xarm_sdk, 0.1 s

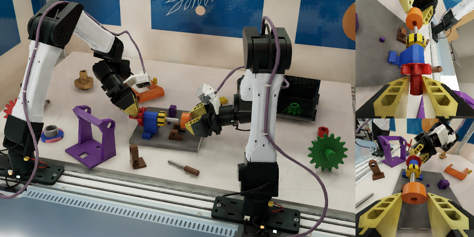R 269 -76 68, -4 96 -29, 99 7 12, 44. L 257 85 70, -45 -73 -51, -72 -5 70, 20. Camera -816 -344 756, 82 23 -52, 27 -96 0
right.set_servo_cartesian([268.5, -76.4, 68.2, 157.4, -72.0, 115.8])
right.set_gripper_position(399)
left.set_servo_cartesian([256.6, 84.5, 69.7, 126.4, -30.0, -51.8])
left.set_gripper_position(181)

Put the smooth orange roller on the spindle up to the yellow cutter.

right.set_servo_cartesian([263.7, -74.5, 67.2, 159.2, -74.0, 115.5])
right.set_gripper_position(0)
left.set_servo_cartesian([256.6, 84.6, 69.7, 126.4, -30.0, -51.8])
left.set_gripper_position(0)
